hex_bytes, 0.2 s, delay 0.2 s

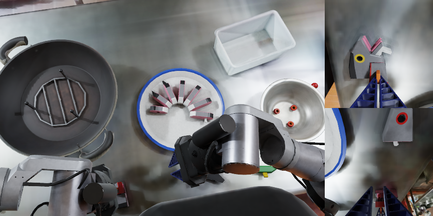R 29 758 68, -36 93 -10, 26 0 -96, 19. L -134 780 16, 5 100 3, -27 -1 96, 6. Camera 838, 0 95 31, 100 0 0

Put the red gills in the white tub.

6DE8028A2800800800D288347F77F3813629800FFF
